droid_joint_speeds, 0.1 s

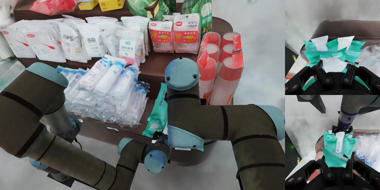R joints 104 -119 121 -114 -96 13, 339 -187 416, 37 1 -93, -2 100 0, 67. L joints 0 -66 118 -142 -45 -90, 320 -126 158, 70 1 -71, -1 100 1, 82. Camera -30 -231 952, 55 33 -77, 34 -93 -16

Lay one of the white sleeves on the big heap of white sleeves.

[0.00, 0.00, 0.00, 0.00, 0.00, 0.00, 0.69, -0.02, 0.00, 0.00, 0.03, 0.00, -0.02, 0.06]
